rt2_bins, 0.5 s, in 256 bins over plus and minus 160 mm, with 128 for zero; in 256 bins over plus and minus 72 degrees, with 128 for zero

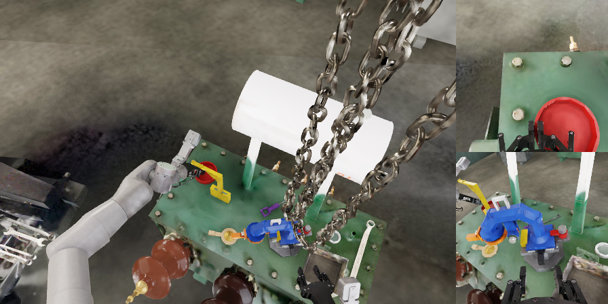R 404 -126 170, 71 58 -41, 55 -81 -19, 39. L 627 361 23, 64 -3 -77, -4 -100 1, 4. Camera 149 0 1107, 47 22 -86, 43 -90 0

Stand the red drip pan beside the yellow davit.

0 135 148 119 128 148 135 132 128 128 136 128 128 128 124
